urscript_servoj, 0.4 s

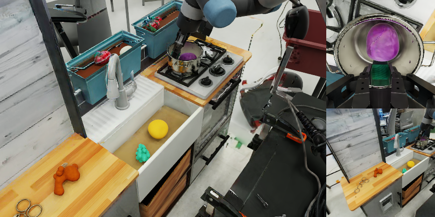R joints -214 -31 72 -140 -76 124, 768 -279 88, 26 12 -96, -40 91 0, 27. Camera 241 406 660, 46 -54 -70, -76 -65 0
servoj([-3.7295, -0.5430, 1.2632, -2.4493, -1.3235, 2.1572])
rq_move(173)

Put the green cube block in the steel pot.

servoj([-3.7342, -0.5757, 1.2806, -2.4328, -1.3227, 2.1524])
rq_move(128)
